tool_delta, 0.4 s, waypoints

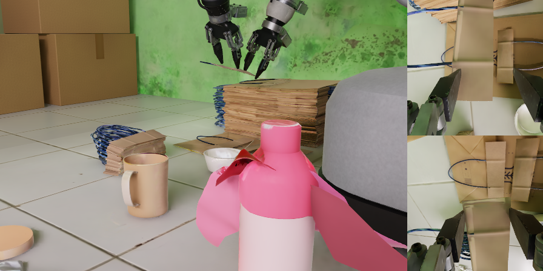R 136 111 1259, -41 91 0, 63 28 -73, 47. L 68 77 1166, 22 87 45, 69 19 -70, 56. Camera 325, 0 23 97, 100 0 0

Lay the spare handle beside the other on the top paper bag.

R515502487511516544484 L402532509488500479500
